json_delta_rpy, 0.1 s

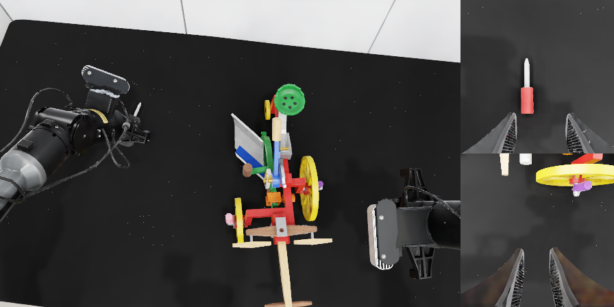R 262 -222 165, 22 30 -93, 95 14 27, 19. L 432 219 68, 49 -13 -86, -25 -97 0, 38. Camera 103 -8 800, 36 3 -93, 9 -100 0

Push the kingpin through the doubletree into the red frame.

{"right": {"grip": 0.18}, "left": {"position": {"x": 1.1, "y": 2.6, "z": -0.9}, "rotation": {"roll": -0.1, "pitch": -0.1, "yaw": 0.5}, "grip": 0.37}}
